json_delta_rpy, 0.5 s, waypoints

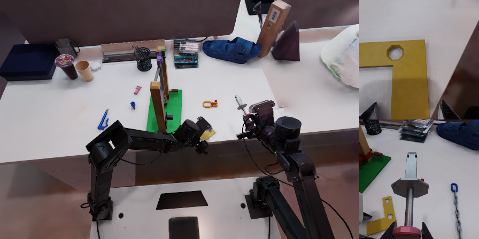R 232 -252 228, 88 24 -41, 27 -96 0, 20. L 270 -107 11, 39 -58 -71, -83 -56 1, 54. Camera -145 8 863, 52 -3 -85, -8 -100 -2

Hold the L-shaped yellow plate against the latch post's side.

{"right": {"position": {"x": 0.0, "y": 0.1, "z": 0.0}, "rotation": {"roll": 0.0, "pitch": 0.0, "yaw": 0.1}, "grip": 0.00}, "left": {"position": {"x": 1.6, "y": -3.3, "z": -2.1}, "rotation": {"roll": -0.3, "pitch": -0.4, "yaw": 0.3}, "grip": 0.00}}
